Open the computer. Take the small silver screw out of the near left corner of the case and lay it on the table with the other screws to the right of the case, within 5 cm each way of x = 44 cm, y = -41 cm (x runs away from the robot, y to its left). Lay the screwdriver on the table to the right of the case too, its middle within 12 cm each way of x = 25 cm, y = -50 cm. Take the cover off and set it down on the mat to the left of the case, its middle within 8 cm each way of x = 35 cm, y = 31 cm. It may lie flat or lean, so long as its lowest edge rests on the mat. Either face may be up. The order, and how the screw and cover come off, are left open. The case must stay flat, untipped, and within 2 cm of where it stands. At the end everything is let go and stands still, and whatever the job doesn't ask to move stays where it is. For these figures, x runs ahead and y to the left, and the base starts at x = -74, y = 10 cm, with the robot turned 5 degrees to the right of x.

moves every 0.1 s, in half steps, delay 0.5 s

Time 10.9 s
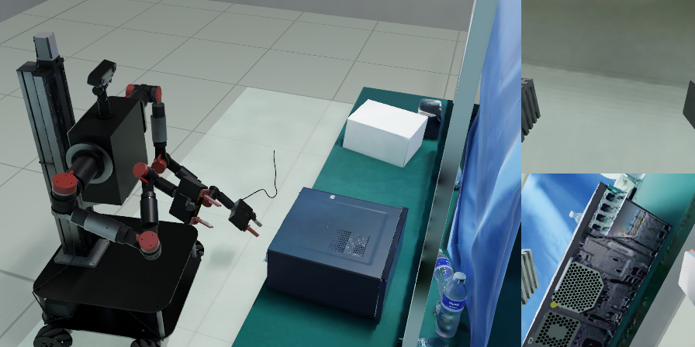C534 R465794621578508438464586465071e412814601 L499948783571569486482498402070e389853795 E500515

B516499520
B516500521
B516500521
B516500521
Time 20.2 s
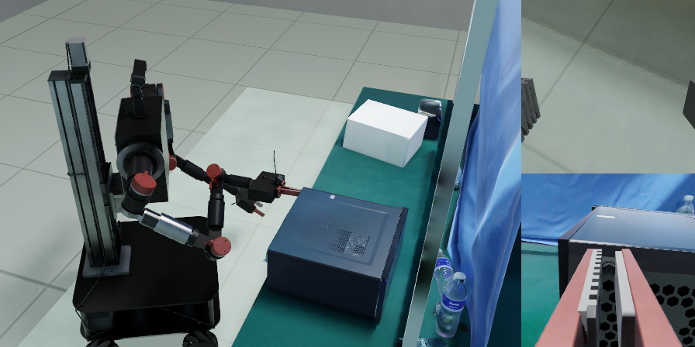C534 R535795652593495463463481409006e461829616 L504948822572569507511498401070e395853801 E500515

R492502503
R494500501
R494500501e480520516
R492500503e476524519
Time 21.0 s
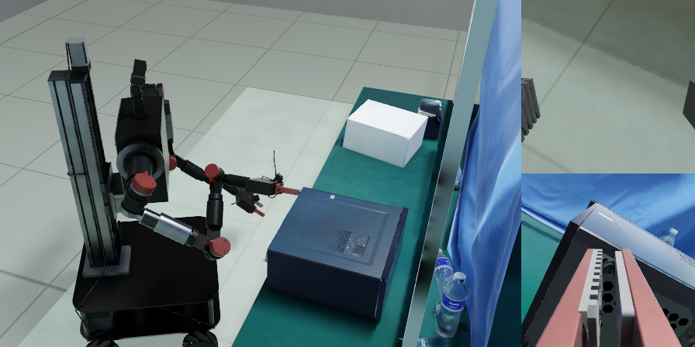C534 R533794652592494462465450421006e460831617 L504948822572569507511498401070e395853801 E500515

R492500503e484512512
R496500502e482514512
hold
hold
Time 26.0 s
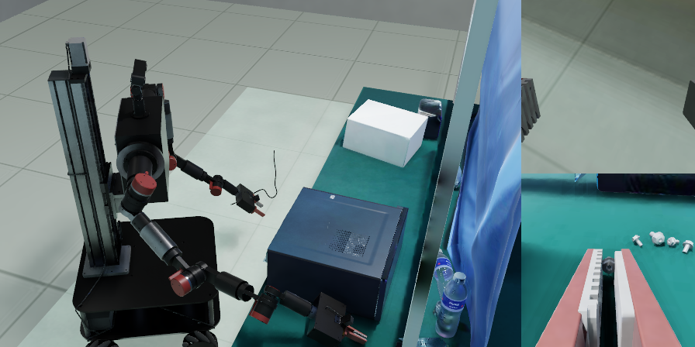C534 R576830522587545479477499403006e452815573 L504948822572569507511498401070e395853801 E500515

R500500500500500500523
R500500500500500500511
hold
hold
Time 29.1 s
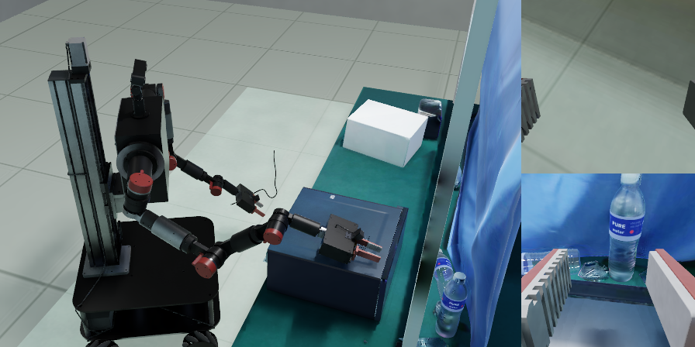C534 R588779563593527475475497403037e468808592 L504948822572569507511498401070e395853801 E500515

R430462711519494490500e478502616
R429460671519494490500e476498596
R441468620515494492500e477498570
R463480570508496497500e485498540
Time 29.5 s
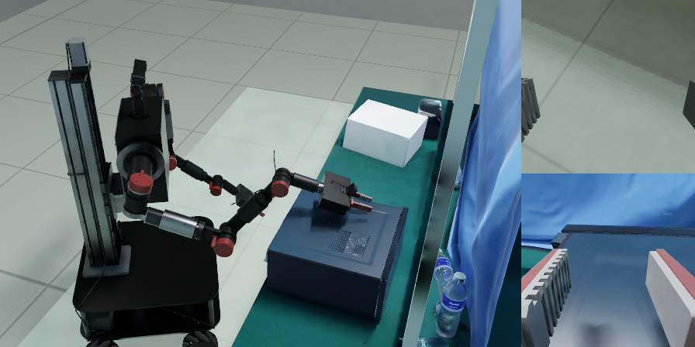C534 R589780625595529488484510402037e472812621 L504948822572569507511498401070e395853801 E500515

R485494526e494498515
R498498504
hold
hold
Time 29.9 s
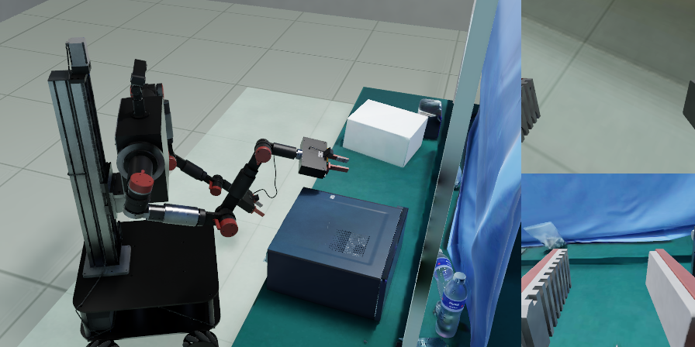C534 R575773668597523496491525404037e468813644 L503948823572569507512498401070e394853801 E500515

hold
R501568510493502511500e485520508
R493712527473508535500e451558524
R467804538460510549500e425578535
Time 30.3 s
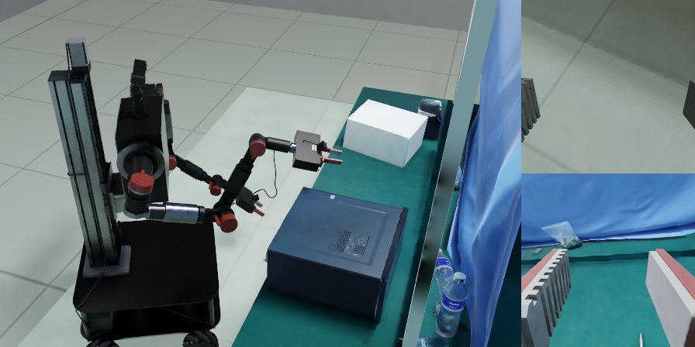C534 R571772674597523498492527404037e466814649 L503948823572569507512498401070e394853801 E500515

R454746531465506540500e434560528
R472604513486502518500e470524512
R494516501
hold
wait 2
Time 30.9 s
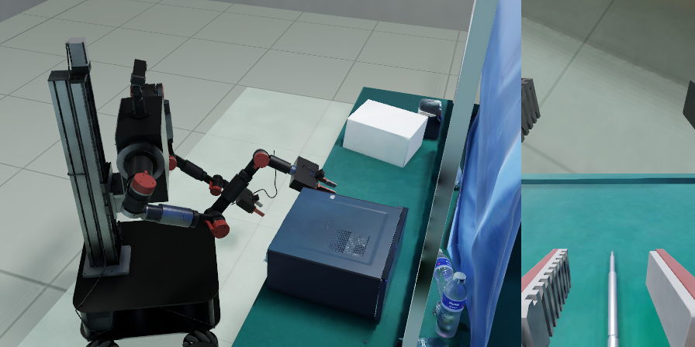C534 R568815678589544486482504402037e457823653 L503948823572569507512498401070e395853801 E500515

hold
R510504499e504496499
R535512494500500502500e517484496
R556522489500500504500e531470492
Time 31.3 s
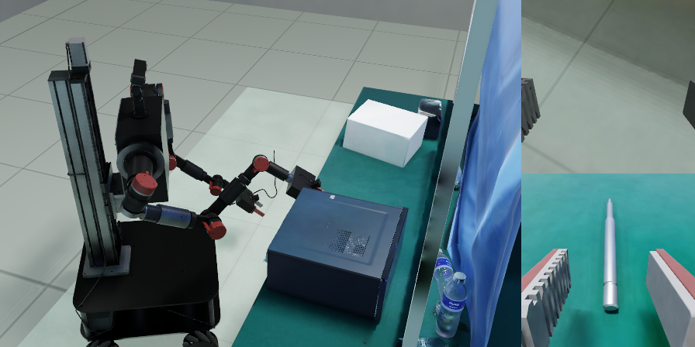C534 R565823679586548484482499402037e454826654 L503948823572569507512498401070e395853801 E500515

R564526486501502506500e537462491
R556524485501502506500e533462492
R538512489e521476495
R515504496e508490497
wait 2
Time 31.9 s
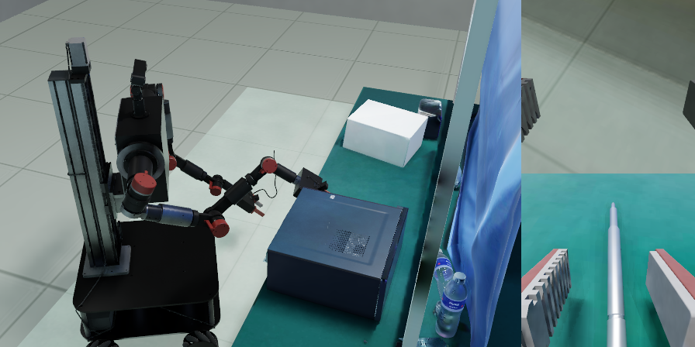C534 R573827678585550484482499402037e458822653 L503948823572569507512498401070e395853801 E500515

hold
hold
R500502500500500500493
R500506498500500500493
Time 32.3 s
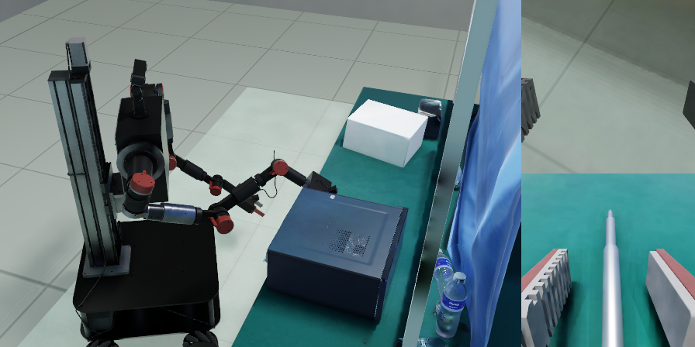C534 R580829677584552483481499402037e462818652 L503948823572569507512498401070e395853801 E500515

R500506500502500500490
R500506500500500500492
R498506498
R498506498
R500506500e490502513
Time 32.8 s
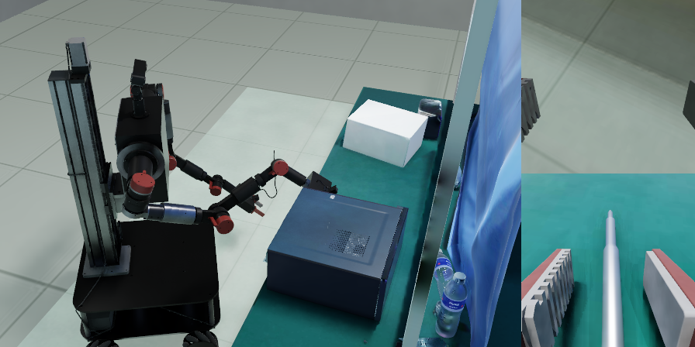C534 R580829676584552483481499402033e462818652 L503948823572569507512498401070e395853801 E500515

R500508500e490502515
R500508500
R500504500500500502493
R500502500500500502493
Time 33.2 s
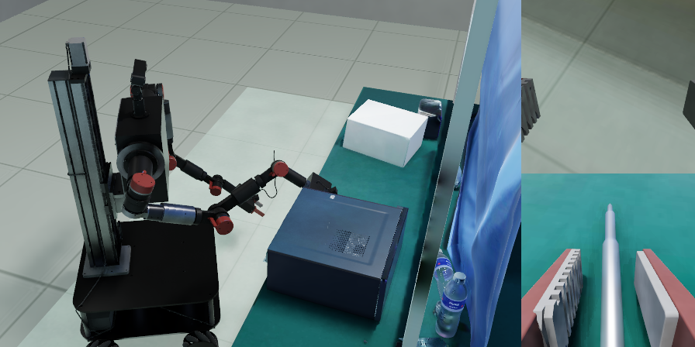C534 R580831676584552484481499402026e462818652 L503948823572569507512498401070e395853801 E500515

R498502500500500500487
R498502500500500500488
R500502500500500500491
R500502500500500500493
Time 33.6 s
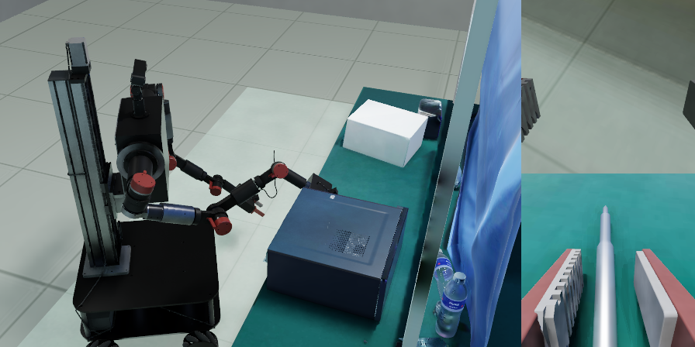C534 R581831676584551483481499402024e460819653 L503948823572569507512498401070e395853801 E500515

R498500500500500500493
R498500500500500500495
hold
hold
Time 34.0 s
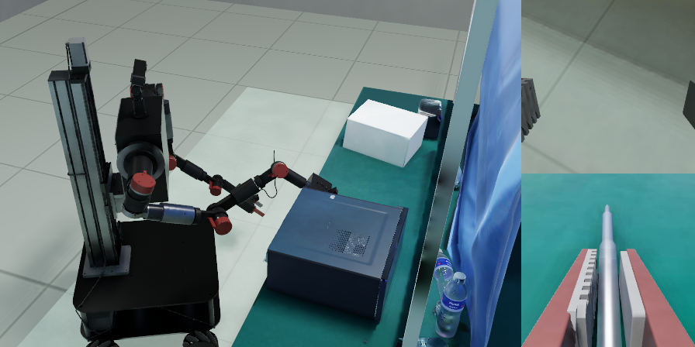C534 R581831676584551483481500402010e460819653 L503948823572569507512498401070e394853801 E500515

hold
hold
hold
R510424501502500486491e502486512
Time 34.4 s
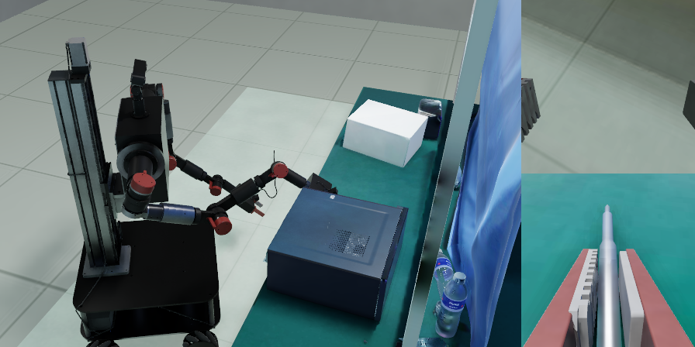C534 R580831676585551483481500402010e460818654 L503948823572569507512498401070e394853801 E500515

R519264490505504458491e505458539
R505164458510510439491e503438555
R494296467507508463491e502462532
R487394472504508480491e499476520
R491438479501504488491e499486512
R497476494
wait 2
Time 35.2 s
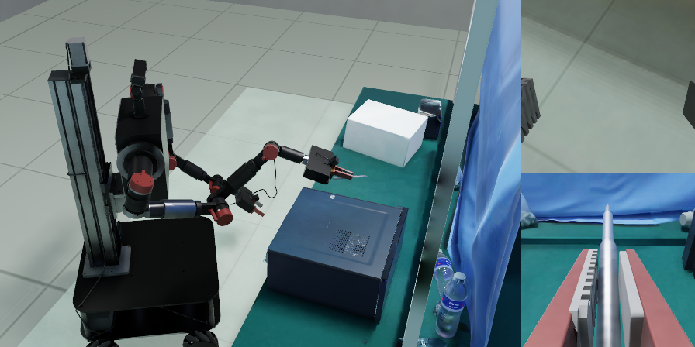C534 R582787671594527481478509403010e461811660 L503948823572569507512498401070e394853801 E500515

hold
hold
R504500466504504502491e507498491
R511508378509514507491e521502464
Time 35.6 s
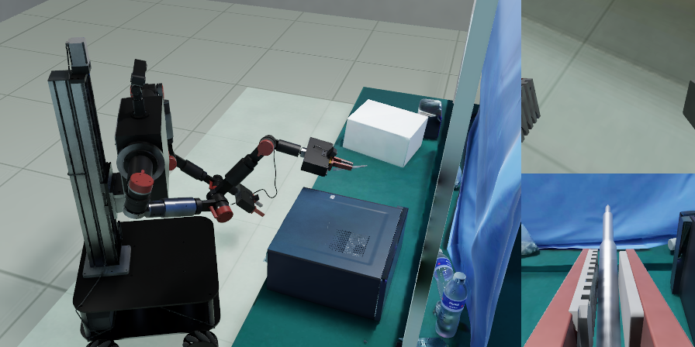C534 R580777667595521479476512404010e461809662 L503948823572569507511498401070e395853801 E500515

R511512270515524510491e535508432
R490510182521532509491e543510401
R447504137524536505491e542510378
R456500287512522502491e521506426
R430492292510522497491e516504423
R373482209511530491491e516502385
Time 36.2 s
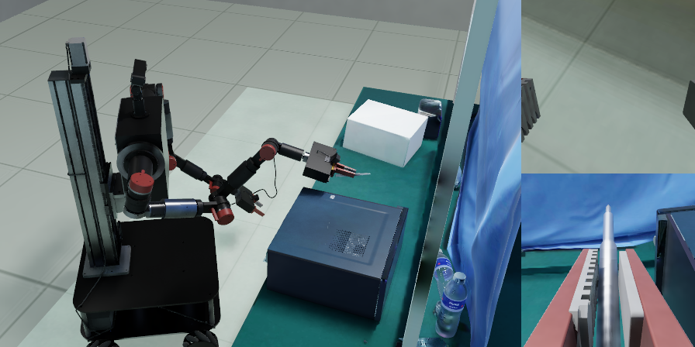C534 R582778650593525474470515406010e463810657 L503948823572569507512498401070e394853801 E500515

R413488312507520493491e507502424
R406480349503518492491e505498432
R377476330501520492491e501496422
R405480373501518494491e499496439
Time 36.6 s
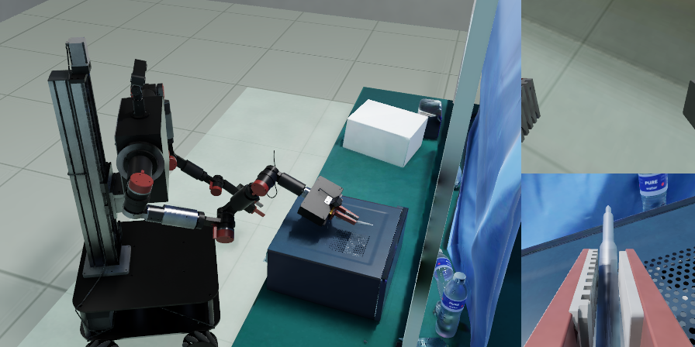C534 R573778589585533458450525417010e470811637 L504948822572569507511498401070e395853801 E500515

R463490455500506496491e499498478
R493498491
hold
hold
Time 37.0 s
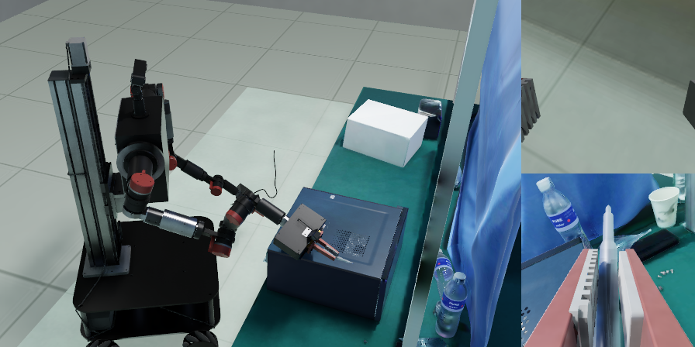C534 R551775546579530447439531427010e472811621 L504948822572569507512498401070e395853801 E500515

hold
R500514498500498504491e495508495
R503554490497494512491e480532481
R501604478494490519491e458562465
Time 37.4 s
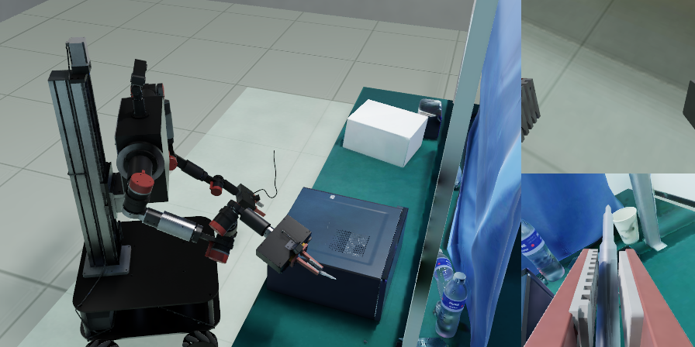C534 R541773534577528442436533431010e472811613 L504948822573569507511498401070e395853801 E500515

R490640469491486527491e436580450
R475660459490482531491e417586438
R457660456490482531491e404580432
R447646459492482529491e399568435
R442618461493484525491e406548442
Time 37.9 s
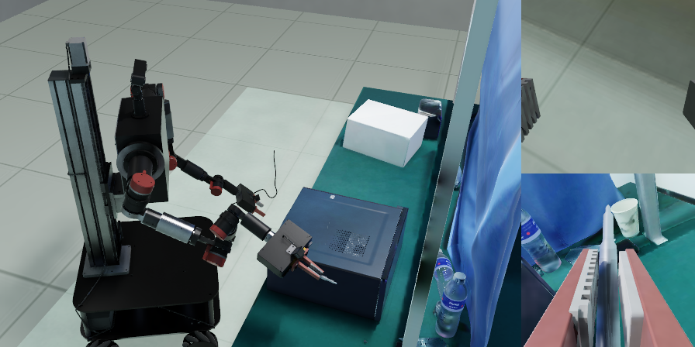C534 R542781533577531445437528428010e468816611 L504948822572569507511498401070e395853801 E500515

R447586469494488519491e423532456
R466550480497494512491e451516472
R487518492e481506490
hold
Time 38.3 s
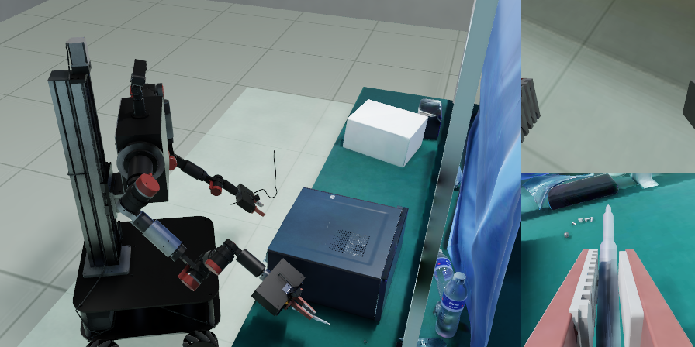C534 R536814526576545452443509418010e451832599 L504948822572569507512498401070e395853801 E500515

hold
hold
hold
R500504500
